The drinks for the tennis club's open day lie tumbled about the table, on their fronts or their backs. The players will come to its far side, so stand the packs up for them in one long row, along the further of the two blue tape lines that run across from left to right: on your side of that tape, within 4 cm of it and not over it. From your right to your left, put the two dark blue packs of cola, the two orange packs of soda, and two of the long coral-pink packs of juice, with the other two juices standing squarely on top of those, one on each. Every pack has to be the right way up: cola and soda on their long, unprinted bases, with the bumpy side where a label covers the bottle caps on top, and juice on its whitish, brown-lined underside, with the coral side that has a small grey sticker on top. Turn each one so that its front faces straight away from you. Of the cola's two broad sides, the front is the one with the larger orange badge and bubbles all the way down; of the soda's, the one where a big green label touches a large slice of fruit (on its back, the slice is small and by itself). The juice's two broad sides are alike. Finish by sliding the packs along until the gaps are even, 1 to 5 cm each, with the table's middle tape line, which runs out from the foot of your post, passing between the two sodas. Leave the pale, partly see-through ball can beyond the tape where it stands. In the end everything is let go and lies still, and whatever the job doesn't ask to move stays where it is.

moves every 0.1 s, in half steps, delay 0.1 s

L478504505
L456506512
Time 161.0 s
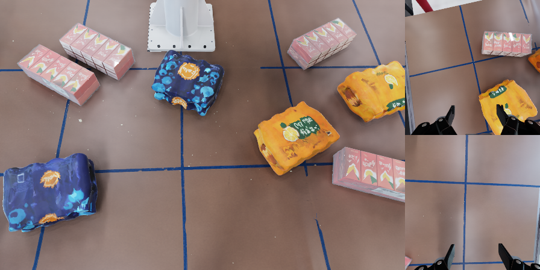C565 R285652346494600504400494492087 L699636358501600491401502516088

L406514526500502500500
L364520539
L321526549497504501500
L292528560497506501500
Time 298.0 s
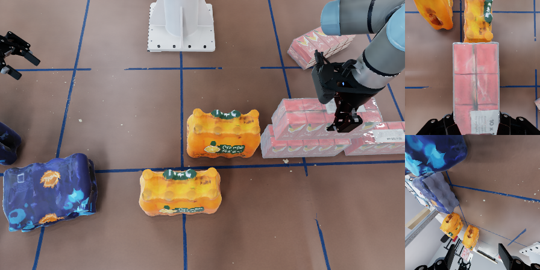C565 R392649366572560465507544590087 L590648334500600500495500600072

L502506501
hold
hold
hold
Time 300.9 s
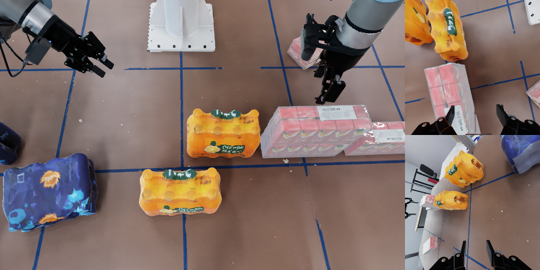C565 R442655374570568479429569484039 L584641355502600494521506598088

R642514528401380535473 L512444739488618470500
R638516526402380533475 L530456732490630462500
R636516526401378530482 L550482706496636454500
R636516526402378528484 L562506681501640447500
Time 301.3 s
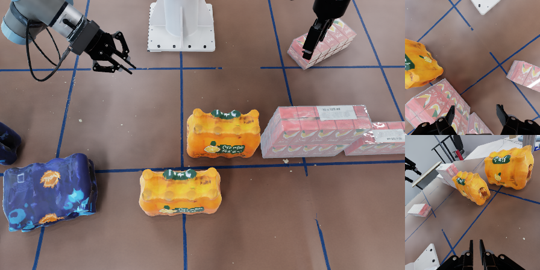C565 R459656377569571485443540428012 L584635384509599486564505577088

R635516525403376527492 L570538654507642444500
R634516527404376525493 L575562634512642439500
R634516527404376520500 L579584622517642437500
R634516527405374518500 L582598615520642434500
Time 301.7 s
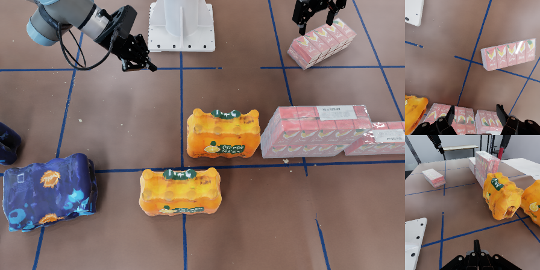C565 R475658380567573490487499401000 L592639404521595479595485529088

R634516527405374517500 L587606615525642434500
R636516526405374514500 L591612615528640433500
R636516526406372510500 L597608617531640435500
R638516526407372509500 L598604618532640438500
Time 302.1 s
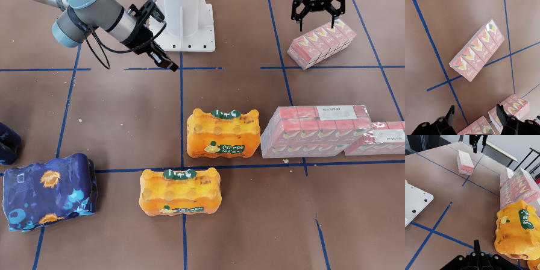C565 R491660383565576495538462416000 L602652418532590472587460471088

R640516527408370507500 L600592619536642440500
R642516528409370505500 L600582619537642442500
R646516528408370502500 L597566617539642446500
R650516530409368501500 L591554615540642448500
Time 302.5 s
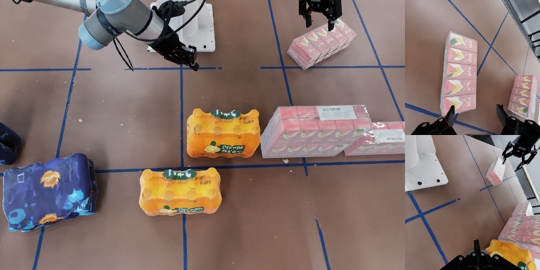C565 R507662386564577501573440467000 L614664433536586464543451424088

R656516531410368497500 L581536608542636454500
R661516531411368495500 L571524601542630458500
R669518532412368493500 L558508597543626461500
R677518534413368492500 L547496591544622464500
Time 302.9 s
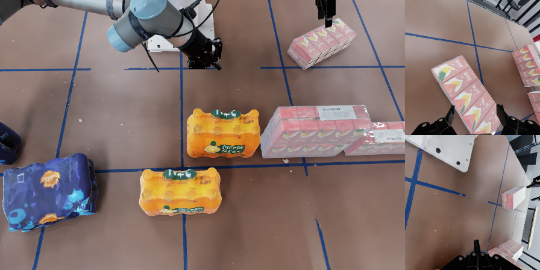C565 R525664389562578506573439532000 L624669446531586460485463408088

R688520537417370489500 L531480593545622466500
R697520539419372488500 L518466593548622470500
R679516535435394488500 L505460582543606474500
R656512531448414488500 L496460569536590480500
